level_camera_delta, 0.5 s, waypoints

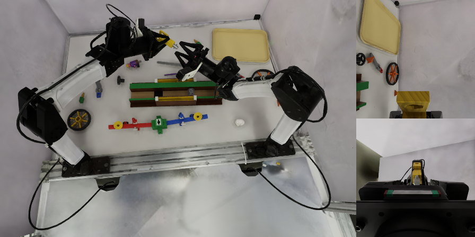R -1 587 495, -83 -27 49, -33 94 -4, 51. L -54 573 526, 82 30 49, 32 -95 4, 18. Camera 885, -1 93 36, 100 2 0

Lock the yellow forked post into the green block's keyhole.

R484497515499499499501 L500500500500500500482
